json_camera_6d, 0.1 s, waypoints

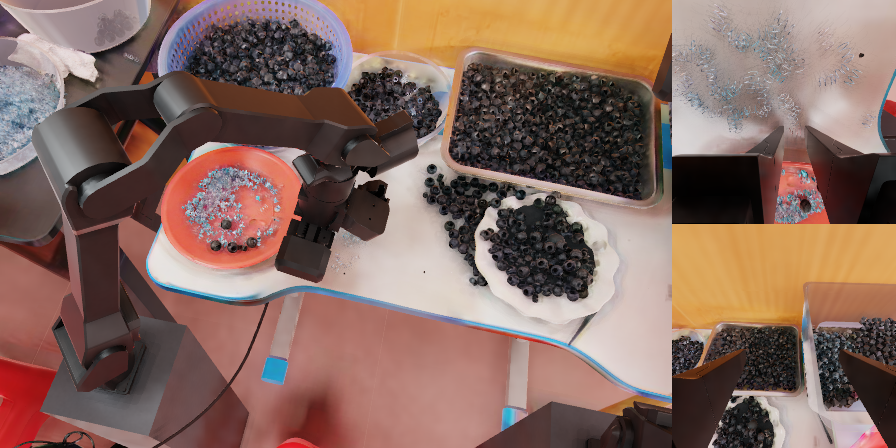R 396 -152 556, 18 -39 90, 98 18 -12, 86. L -36 13 789, -18 44 88, -26 84 -47, 18. Camera 712, 0 -48 -88
{"right": {"position": [0.396, -0.152, 0.556], "rotation": [0.114, -0.904, -0.412, 0.977, 0.177, -0.119], "gripper": 0.086}, "left": {"position": [-0.036, 0.013, 0.789], "rotation": [0.949, 0.314, 0.039, -0.259, 0.844, -0.470], "gripper": 0.018}}

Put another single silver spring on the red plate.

{"right": {"position": [0.396, -0.153, 0.556], "rotation": [0.114, -0.904, -0.413, 0.977, 0.177, -0.119], "gripper": 0.086}, "left": {"position": [-0.037, 0.014, 0.788], "rotation": [0.948, 0.317, 0.034, -0.265, 0.843, -0.468], "gripper": 0.000}}
